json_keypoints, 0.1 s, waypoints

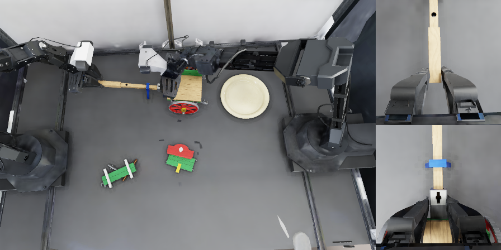R 222 40 70, 5 45 -89, 99 -11 0, 22. L 244 247 84, -6 -54 -84, -99 10 1, 16. Camera -162 -30 810, 31 -1 -95, -6 -100 -1
{"right": {"points": [216.3, -14.1, 176.8, 201.6, 41.8, 69.5, 243.1, 37.3, 69.7]}, "left": {"points": [251.0, 311.4, 185.0, 225.8, 249.0, 84.0, 261.2, 245.3, 83.7]}}

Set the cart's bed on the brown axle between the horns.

{"right": {"points": [216.1, -12.3, 177.1, 212.0, 41.4, 69.4, 231.9, 39.3, 69.5]}, "left": {"points": [249.1, 297.8, 184.8, 232.7, 234.3, 83.8, 252.6, 232.2, 83.9]}}
